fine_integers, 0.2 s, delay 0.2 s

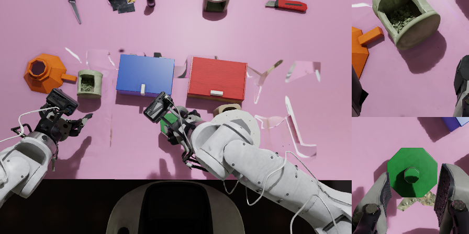R 360 13 118, 37 44 -82, 77 -64 0, 45. L 402 291 96, 76 -24 -61, -50 -81 -30, 89. Camera 229 3 925, 17 0 -98, 2 -100 0
35964,1342,11840,-25079,-11787,-7943,4493,40189,29059,9615,-26236,9480,-13773,8920

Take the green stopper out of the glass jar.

35938,1353,11823,-25082,-11792,-7945,4459,44090,33793,10052,-27855,7327,-12204,9466
